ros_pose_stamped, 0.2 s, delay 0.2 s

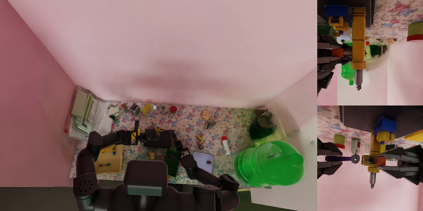R 423 -124 110, 89 45 -4, 0 9 100, 13. L 380 -20 108, 8 -100 0, 0 0 100, 18. Camera 65 -43 1399, 40 2 -92, 6 -100 1
right_pose: {position: {x: 0.4228, y: -0.1237, z: 0.1104}, orientation: {x: 0.351, y: 0.629, z: 0.576, w: 0.387}}
right_gripper: {position: 0.0126}
left_pose: {position: {x: 0.3799, y: -0.0203, z: 0.1077}, orientation: {x: 0.707, y: 0.028, z: 0.026, w: 0.706}}
left_gripper: {position: 0.0179}

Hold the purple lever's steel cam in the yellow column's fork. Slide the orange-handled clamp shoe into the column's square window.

right_pose: {position: {x: 0.4228, y: -0.1236, z: 0.1105}, orientation: {x: 0.351, y: 0.629, z: 0.576, w: 0.387}}
right_gripper: {position: 0.0000}
left_pose: {position: {x: 0.3866, y: -0.0217, z: 0.1081}, orientation: {x: 0.707, y: 0.028, z: 0.027, w: 0.706}}
left_gripper: {position: 0.0000}
